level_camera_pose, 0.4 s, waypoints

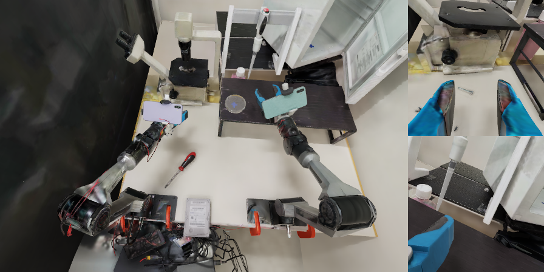R 281 668 578, -9 16 98, 93 -35 15, 59. L -109 761 521, 26 50 83, 97 -12 -23, 65. Camera 899, 1 89 46, 100 -2 0
R570667395491516598593465515059 L473690380526550583597488477065

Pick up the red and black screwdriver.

R549661389474530592570441539058 L491695346536573558593472477064
